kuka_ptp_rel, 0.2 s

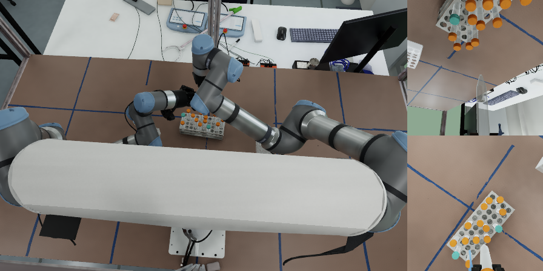R joints 44 -16 89 -126 118 111, 520 20 385, 1 0 -100, -82 -57 -1, 20. L joints -38 -124 -108 -136 -97 -204, 516 27 359, 49 -68 -54, 82 57 2, 15. Camera -151 -27 1394, 42 3 -91, 7 -100 0

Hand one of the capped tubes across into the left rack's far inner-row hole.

R: GRIP(0.0)
L: PTP_REL {A1 0.47, A2 0.45, A3 0.74, A4 -1.25, A5 0.52, A6 0.07}
L: GRIP(0.0)
